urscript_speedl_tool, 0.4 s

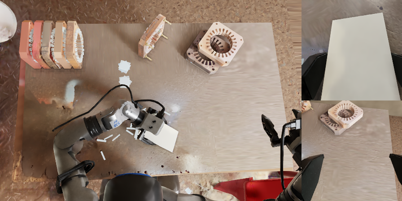R 363 616 90, -14 60 79, 99 1 17, 82. L 67 843 60, 67 63 -39, -50 -1 -87, 76. Camera 860, 5 98 20, 100 -5 0

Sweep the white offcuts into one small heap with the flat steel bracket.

speedl(in_tool([0.000, 0.000, 0.000, 0.00, 0.00, 0.00]), a=5) # right
rq_move(0) # right
speedl(in_tool([0.037, -0.004, -0.011, -0.01, 0.00, 0.00]), a=5) # left
rq_move(64) # left
